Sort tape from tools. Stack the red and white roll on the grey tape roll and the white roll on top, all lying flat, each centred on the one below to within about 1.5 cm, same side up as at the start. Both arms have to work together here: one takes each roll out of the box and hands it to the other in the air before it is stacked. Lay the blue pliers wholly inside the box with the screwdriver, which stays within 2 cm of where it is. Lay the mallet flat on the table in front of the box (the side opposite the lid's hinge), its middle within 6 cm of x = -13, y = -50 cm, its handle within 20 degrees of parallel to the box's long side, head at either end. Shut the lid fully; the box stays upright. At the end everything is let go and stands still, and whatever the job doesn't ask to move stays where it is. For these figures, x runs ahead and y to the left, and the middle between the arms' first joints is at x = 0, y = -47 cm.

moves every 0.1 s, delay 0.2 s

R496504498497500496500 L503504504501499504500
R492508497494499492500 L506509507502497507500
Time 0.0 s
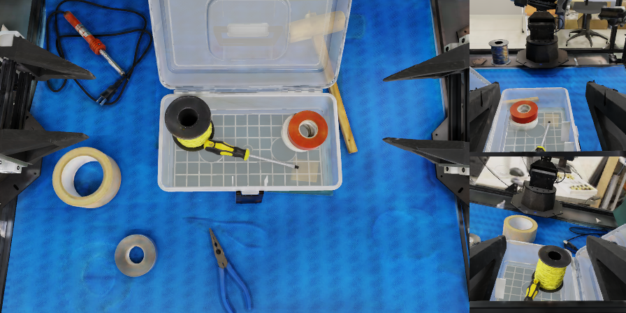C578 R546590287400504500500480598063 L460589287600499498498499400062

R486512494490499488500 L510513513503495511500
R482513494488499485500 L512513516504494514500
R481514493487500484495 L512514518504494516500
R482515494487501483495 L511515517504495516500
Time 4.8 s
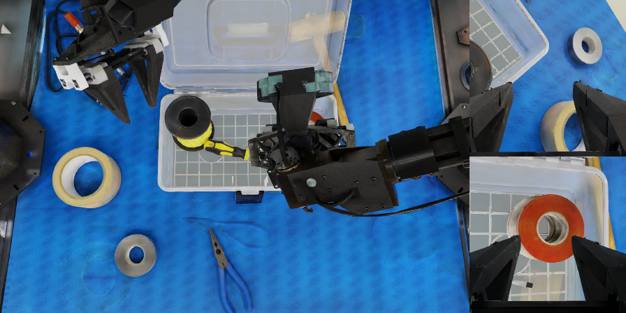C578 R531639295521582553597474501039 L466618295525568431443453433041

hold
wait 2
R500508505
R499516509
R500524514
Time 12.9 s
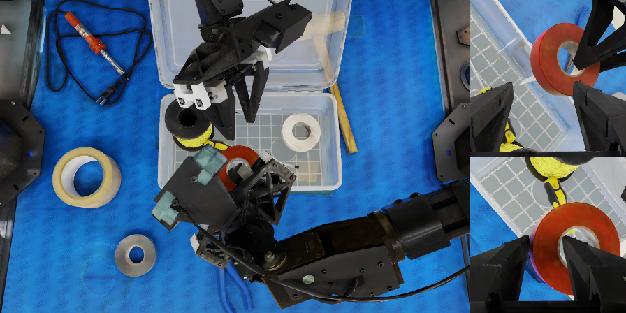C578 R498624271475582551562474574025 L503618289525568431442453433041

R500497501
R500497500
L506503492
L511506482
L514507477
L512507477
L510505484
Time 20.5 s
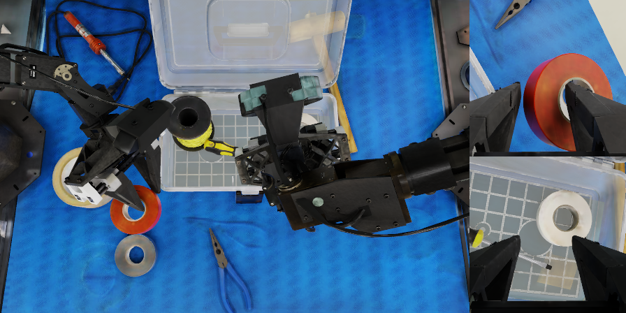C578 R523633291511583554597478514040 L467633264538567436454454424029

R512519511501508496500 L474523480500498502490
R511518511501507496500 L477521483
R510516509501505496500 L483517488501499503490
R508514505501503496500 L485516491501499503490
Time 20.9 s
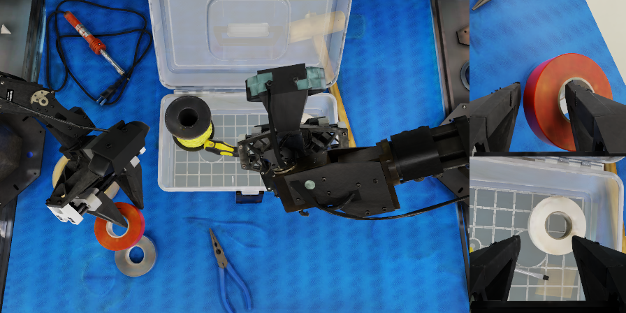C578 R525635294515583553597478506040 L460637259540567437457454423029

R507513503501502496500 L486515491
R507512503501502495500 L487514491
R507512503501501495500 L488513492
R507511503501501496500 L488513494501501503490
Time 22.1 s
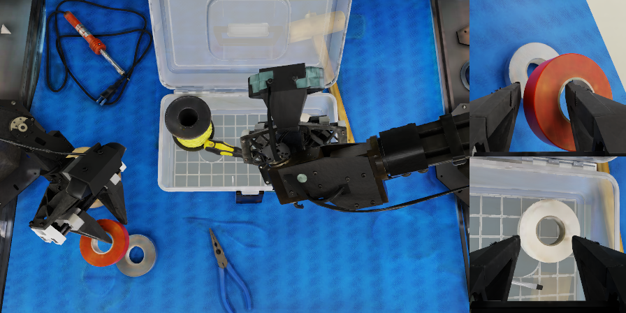C578 R528639296521582553597474502040 L453642253544567439460454421029

L494509498501502503490
L495508498501502503490
L496507499
L498504500
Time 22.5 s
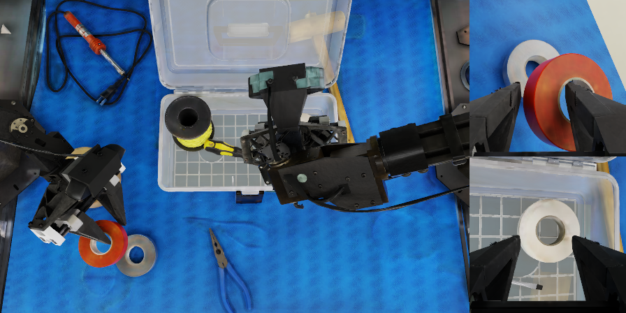C578 R528639296521582553597474502040 L452643252543567439460454421029

L499502500
hold
hold
hold
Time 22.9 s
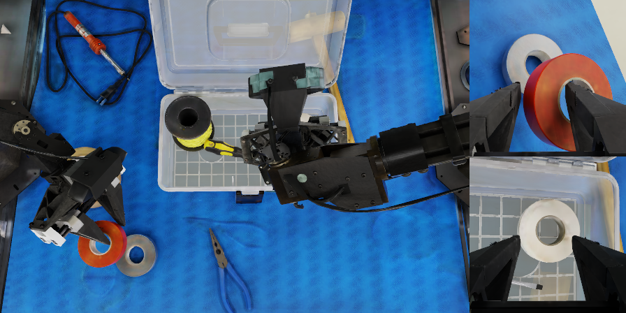C578 R528639296521582553597474502040 L451645252541568439460453421029

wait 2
R500509503 L508504495
R500518508 L515508491
R500527511 L523510487
R500529512 L526509487
R500527511 L524508489
R500523507 L517508493
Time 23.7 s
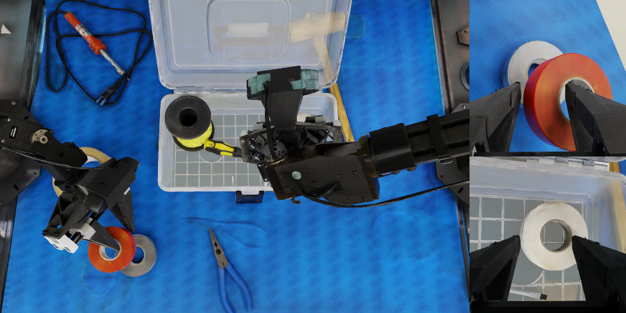C578 R528646298521583552597474503040 L455649249540569439460454421029

R500519504 L511508497
R500515502 L507507498
R501510501 L506503499
R501508501 L505501499
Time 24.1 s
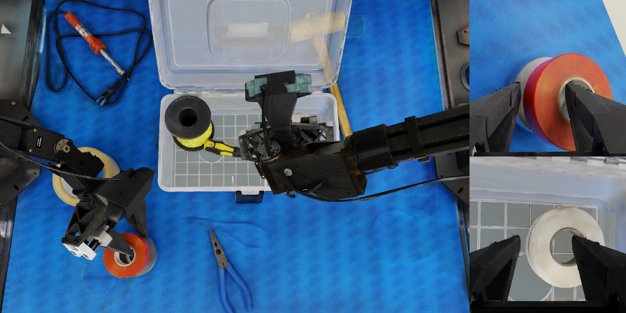C578 R527654300521583552597474503040 L459653247540569440460454421029

R500508501 L505501498
R501509501 L504502498
R501509501 L504503498
R501509501 L503503499
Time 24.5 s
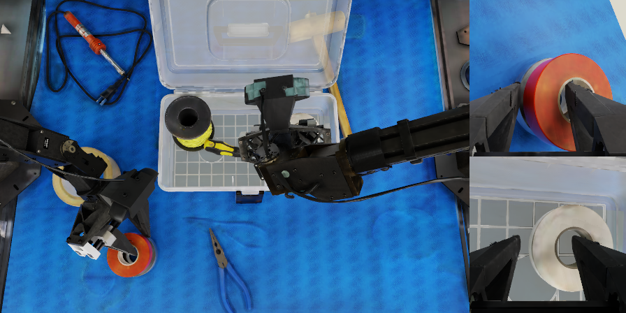C578 R527657300521583552597474503040 L460656247540569440461454421029

R501507501 L503502499
R501504501 L502500499
R501502501 L502498499
L502498499
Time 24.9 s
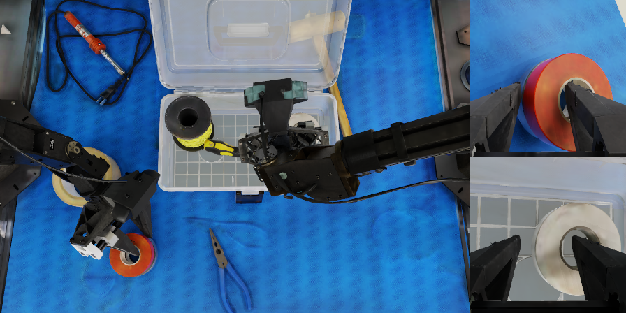C578 R527659300521583553597474503040 L460657247540569440460454421029

L502497499
L502498499
L502498499
L502498499
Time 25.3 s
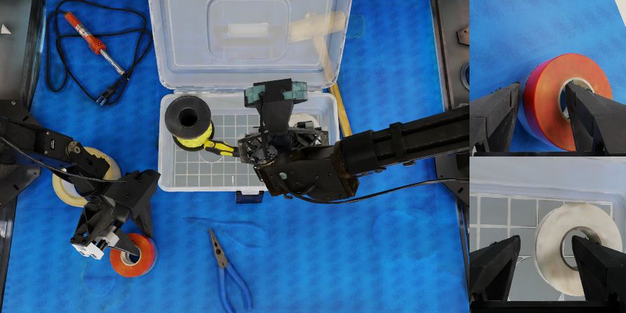C578 R527660300521583553597474502040 L460658247541569440461454421029

L502498500
L502498500
hold
R500499501500500500461 L501499500499499499514
R500499500500500500461 L501499500499499499513
R500500500500500500475 L500500500500499500511
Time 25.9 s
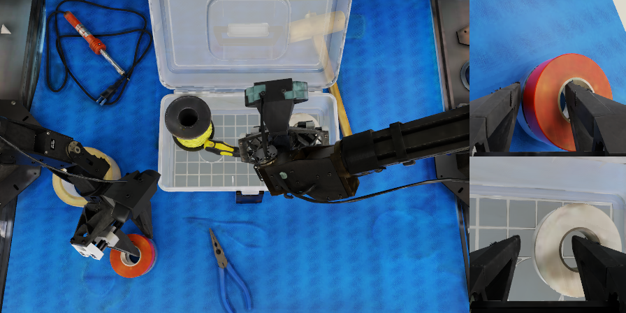C578 R527660301521582553597474502033 L460657246541568439460453421030

R499500500500500500476
R500500500500500500476
hold
hold
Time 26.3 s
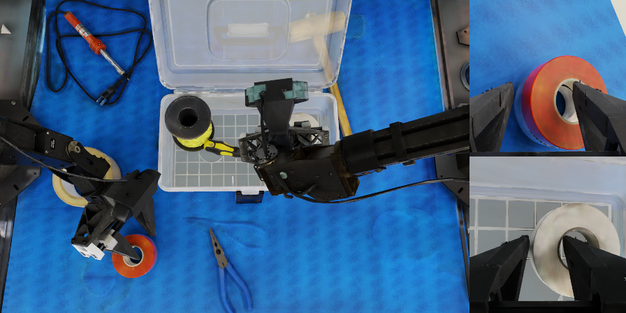C578 R527660301521582553597474502025 L461657246542567439460453421041

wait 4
R497492497 L500491503
R494484494 L502482506
R490467490500498501490 L504468508500501499500
R485452487500497502490 L507460510501502498500
R481440483500494503490 L509450512501504497500
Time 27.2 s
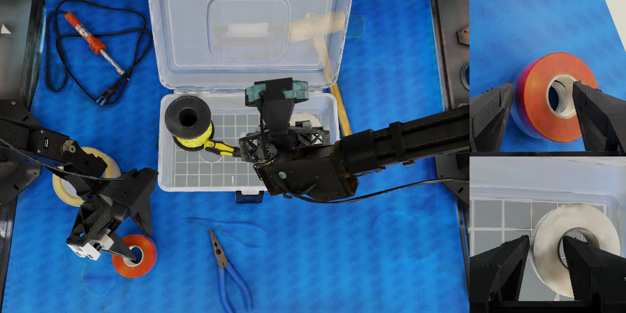C578 R528658301523582553596472501025 L460654247540568439462452421041

R480435480499492503490 L508444514501505496500
R480446479499489503490 L508454524502506496500
R479459479499487504490 L507466533502506496500
R481469481500487504490 L507477535501504498500
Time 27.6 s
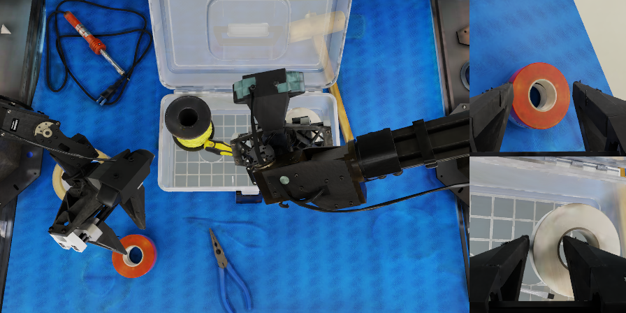C578 R523642297520581554596471507025 L460638251538568437459451423041

R480475481500486503490 L508481537501504498500
R479479480500485503490 L507484539501505498500
R479481479499484503490 L507484543500505498500
R484484484499489504490 L506491531500503499500
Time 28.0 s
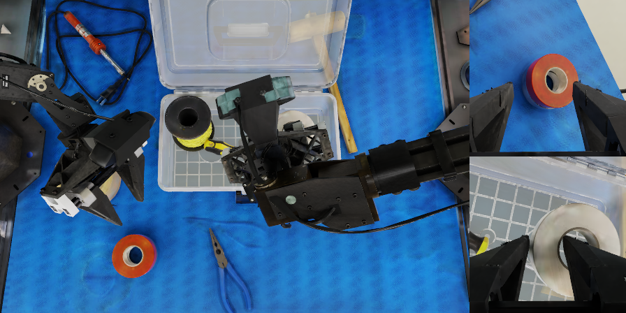C578 R518635291512582557593471521025 L461630262534568435453452425041

R483485484499488504490 L506491531500503499500
R480484483500486504490 L507490534500505499500
R478483479500484504490 L507488542500505499500
R484485483499489503490 L506492531
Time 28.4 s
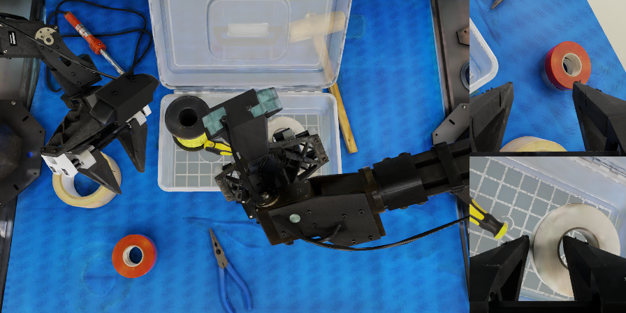C578 R514632287504582557589471535025 L461627273531568433449452428041

R482485481499487503490 L511491529500503499500
R477484478499483503490 L517489532500504499500
R479485479500484503490 L516490530500503499500
R478486477500483503490 L525491524501502499500
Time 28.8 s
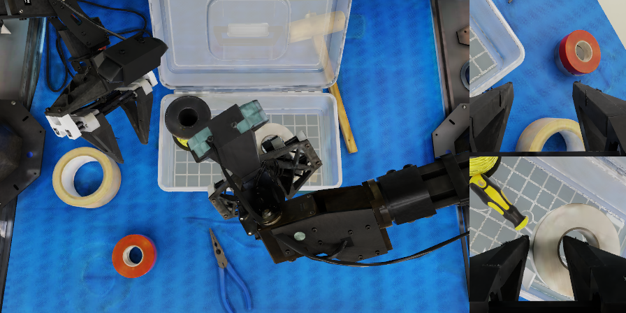C578 R509630283495582557583472548025 L463624284527568431446452431041

R476486475500481502490 L534491519501503498500
R479487479499484503490 L530492513
R483488482499488503490 L533493505
R484489484500489503490 L539494501
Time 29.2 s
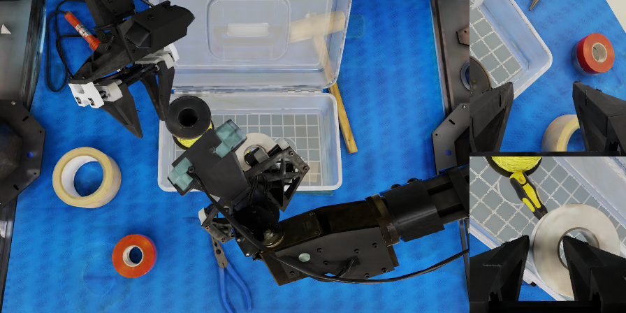C578 R503627277484582554572473564025 L471621292525568431443453433041

R485488483500489502490 L544493498
R488489486499492502490 L545493497
R492491489499496503490 L543492497
R494493492499498503490 L538493497
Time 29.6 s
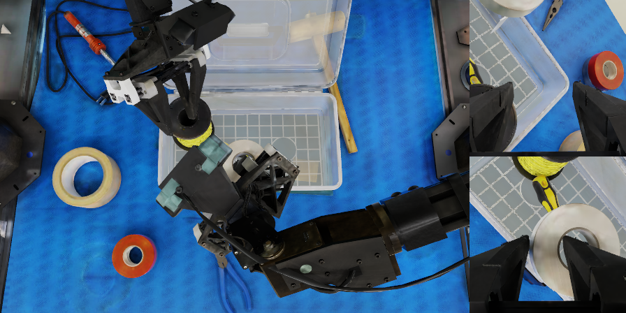C578 R500626273478582552565472571025 L483620291524568431443452433041

R495493493500498502490 L533493498
R495492493500498503490 L524493499
R495492493499498503490 L520493500
R496493494 L518493500
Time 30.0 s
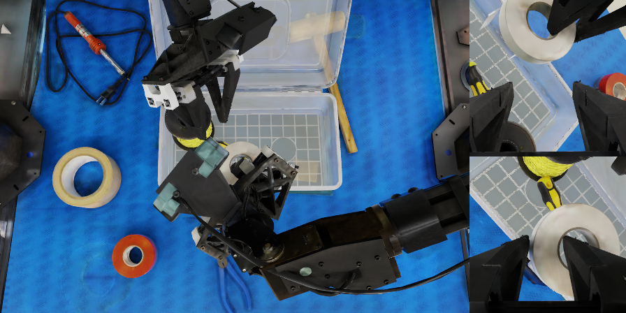C578 R499625273477582552564473572025 L494620290523568431443452433041

R498495496 L518493500
R499496498 L516493500
R500497499 L514493500
R500498500 L513493500
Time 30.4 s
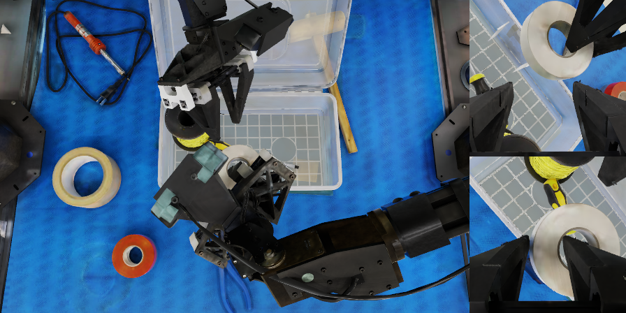C578 R498624271475582551563474573025 L498620289524568431443452433041

R500498500 L513494500
R500498500 L513493500
R500498500 L510493500
R500498500 L507494501
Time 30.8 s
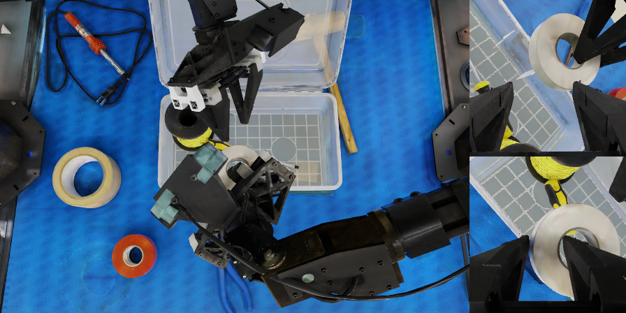C578 R498624271474582551563475573025 L501620289524568431443452433041

R500498500 L505494501
R500498500 L505493502
L505493502
L505493502
L504495501
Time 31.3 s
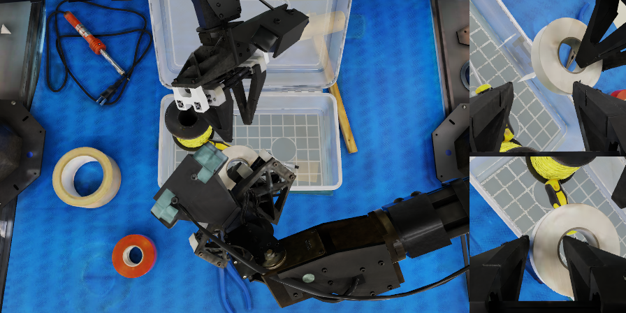C578 R498624271474582551563475573025 L502619289524568431443452433041

L502497500
L501498499
hold
hold
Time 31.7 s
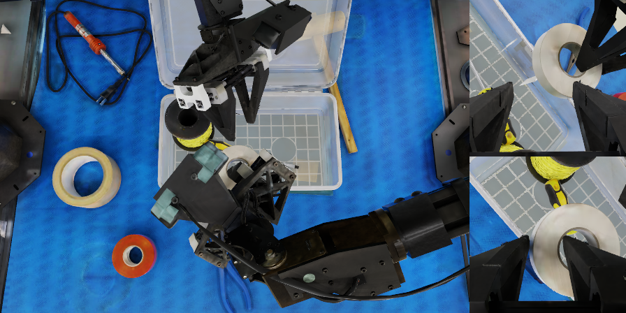C578 R498624271474582550563475573025 L503618289525568431443453433041

L506502491
L512505483
L510505485
L509506484
L510506486
L510507487
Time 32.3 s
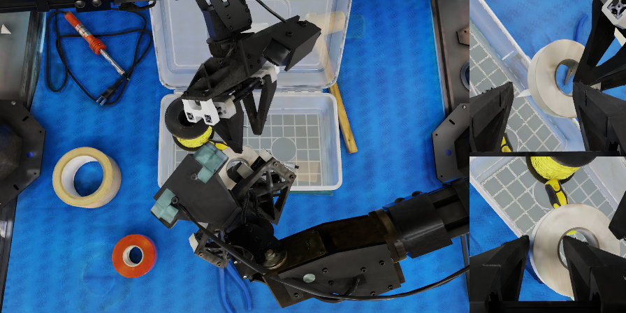C578 R498624271474582550563475573025 L506619284525568431442453433041

L505509489
L501510494
L499511497
L498510498
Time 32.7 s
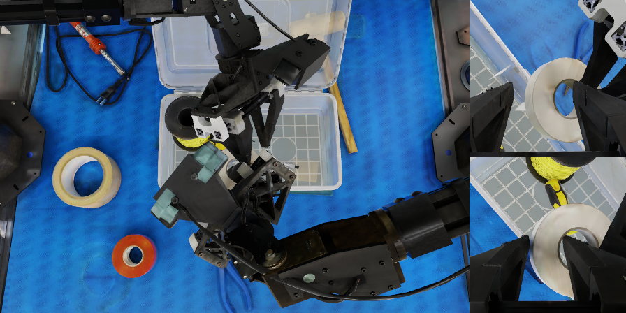C578 R498624271474582550563475573025 L509621280525568431442454433041

L497511498
L496511498
L496512497
L496512497
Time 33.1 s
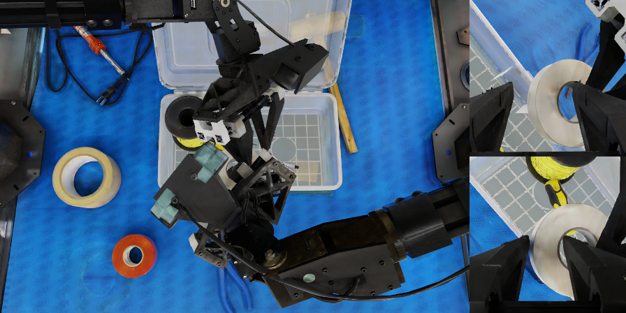C578 R498624271474582550563475573025 L509623280526568431443454433041

L496511498
L497508498
L497506499
L497505499
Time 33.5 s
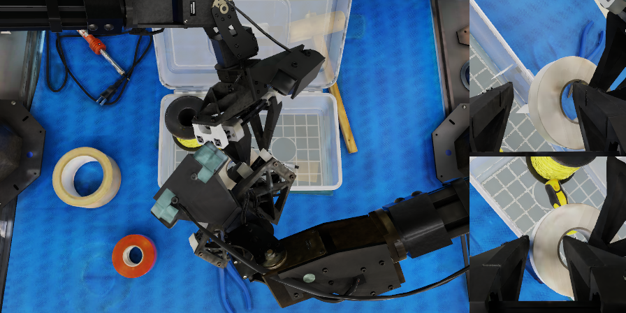C578 R498624271474582550563475573025 L508625279526568431443454433041

L497505499
L497505499
L498504500
L499502500
hold
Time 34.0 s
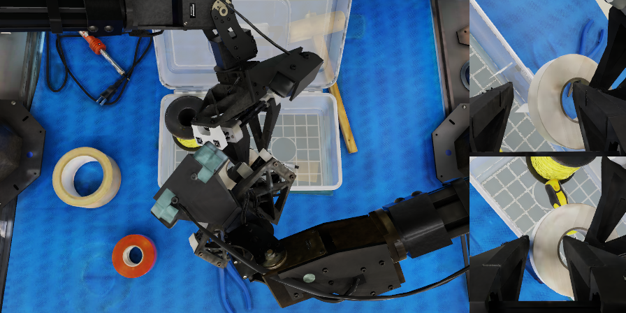C578 R498624271474582550563475573025 L508626279526568431443453433041

hold
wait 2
L500500500500500501460
L500500500500500501460
L500501501500500500471
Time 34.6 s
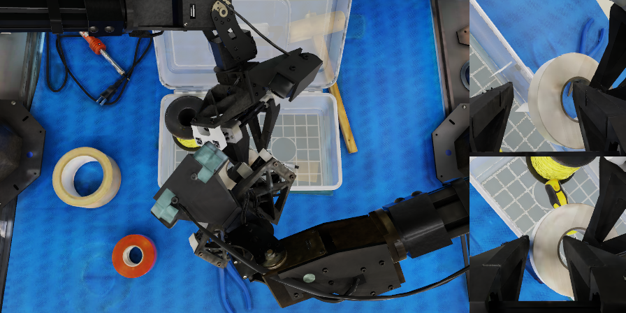C578 R498624271474582550563475573025 L508626279525568431442453433035

L500501501500500500471
R500498501 L500501501500500500471
R500499501
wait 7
R500499501501500500516
R500499501501500500516
R500500501500500500513
R501503498 L500497500
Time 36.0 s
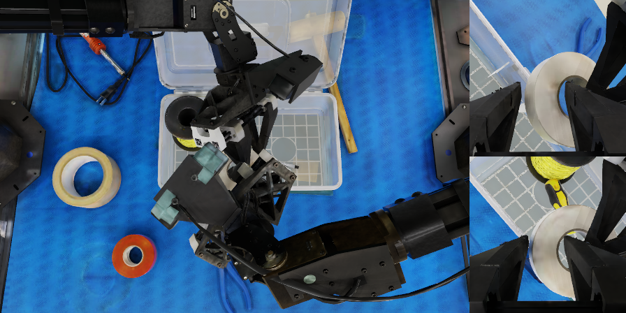C578 R498623271474582551563475573032 L507627279525568431442453433029

R501504498 L500497500
R501503499 L500497500
R500502499 L500497500
R499494498 L500497500
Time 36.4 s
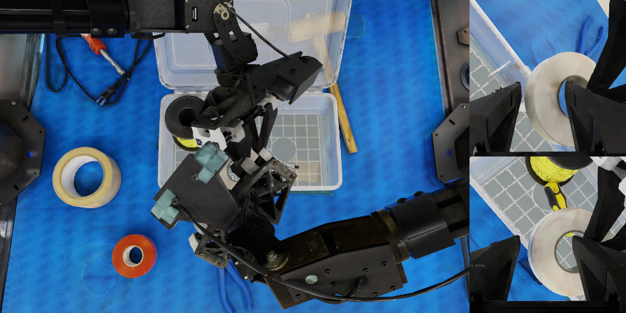C578 R498623271473582551563475573040 L507627279524568431442453433029

R497487497 L500497500
R498482493 L500497500
R500482489 L500498500
R505488475 L500498500
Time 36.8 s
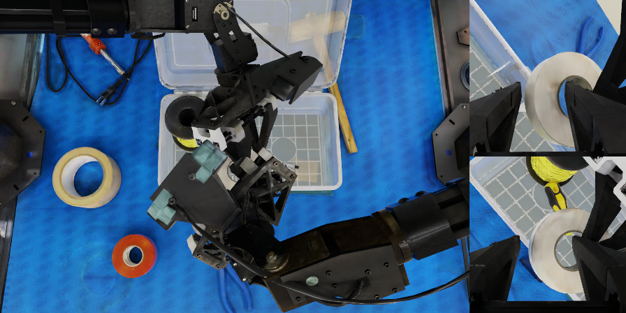C578 R497620270474582550563475573040 L508627279525568431442452433029

R510495463499500499500
R511500460498501499500
R506514463494506500500 L488498508500499500490
R501527468491512500500 L476498515500498500490
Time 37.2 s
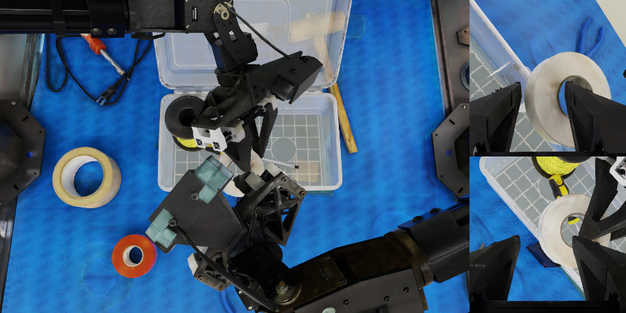C578 R499615263474583550564476573040 L508627279525568430443452433029

R498534475490514499500 L466500513501497500490
R497534478490514499500 L461501508500496500490
R497529481491511499500 L464502501500496500490
R497527483492510499500 L467505490500496500490
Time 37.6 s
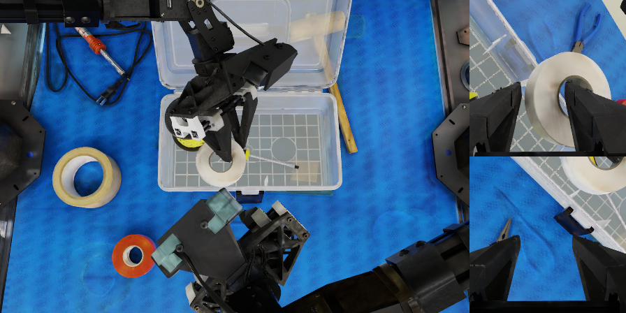C578 R500620254478587544572484567040 L501627282526568431444452432028

R498527484492510499500 L468507482500495500490
R497528484491511499500 L467509476500496500490
R498522489494508499500 L477507479
R498522489494508499500 L477508478500498501490
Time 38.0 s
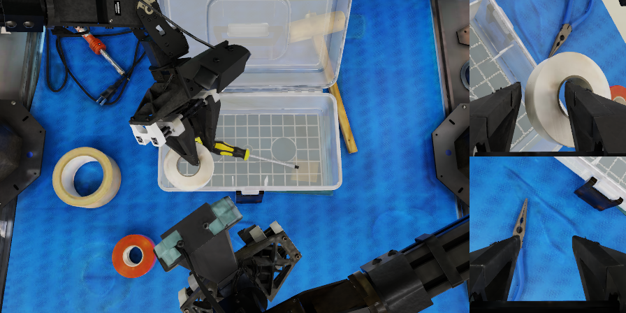C578 R499628247484592536582492557040 L487628280531567433449453428028

R498524487493509500500 L473510476500496501490
R497527486492511500500 L468510473500496501490
R498521490494508499500 L476509479
R498519493495506499500 L477511480500497502490
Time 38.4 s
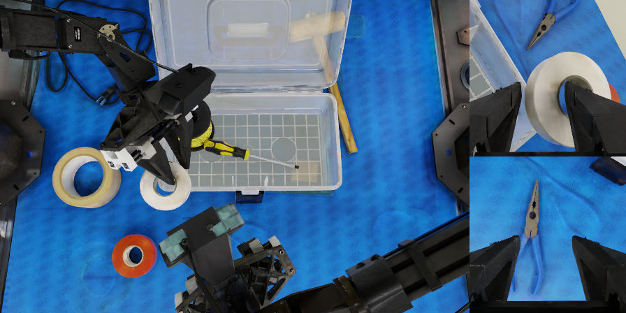C578 R498634242487595529588497548040 L478629273535567435452453426028

R498517493495507499500 L473514478500496502490
R498519492495507499500 L468516473500496502490
R499516495497505499500 L476513479500498502490
R499511499498503499500 L476515481500497503490
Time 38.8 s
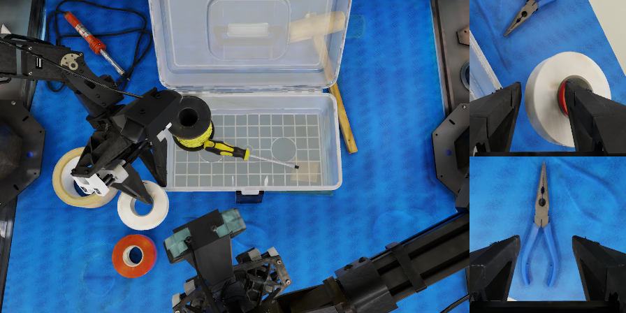C578 R498639239489597523591501541040 L469631266539567437455454424028

R499509501 L475517482500495503490
R500508501 L474518480500496503490
R500507502 L477516481500497503490
R500507501 L483513487499498503490
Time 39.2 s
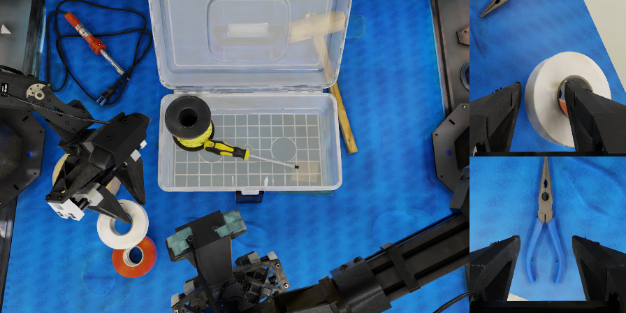C578 R497640238489597521592502539040 L462634260542567439458454422029

R500505501 L486512490500499503490
R500504501 L487512492500499503490
L488511491
L489512492500500503490
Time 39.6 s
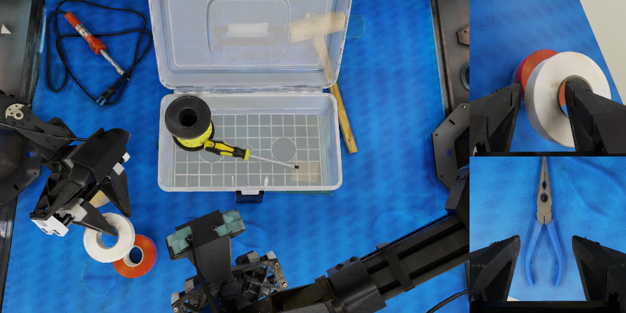C578 R497642238490597521593501538040 L456637255544566440462453420029

L490511493501500503490
L490511493501500503490
L490511493501500503490
L491510493501500503490
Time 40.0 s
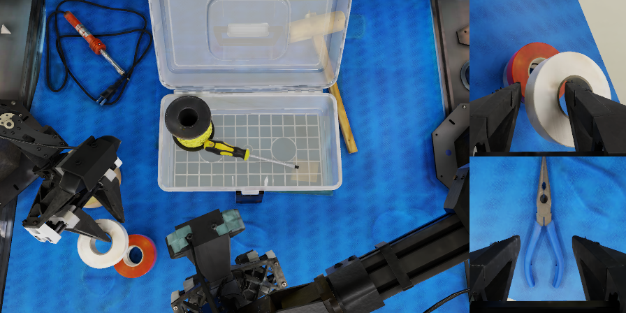C578 R497642238490597521593501538040 L453638253545566440463453420029

L493509495500500503490
L495509497500500503490
L496509499501501503490
L496508499501501503490
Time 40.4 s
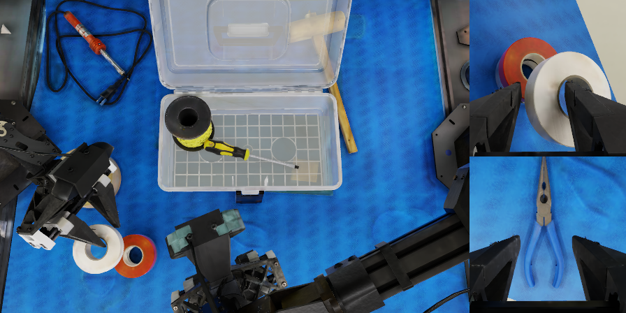C578 R497642238490597521593501538040 L451639251546566441463453420029

L496508499501502503490
L496508499501502504490
L497508499501501503490
L498505499
L499503499
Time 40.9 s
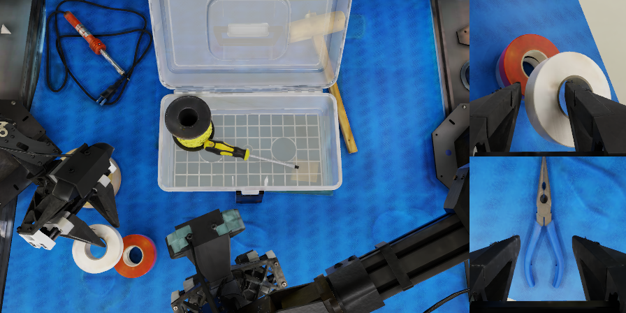C578 R497642238490597521593501538040 L451640251545567441464453420029

hold
hold
hold
hold
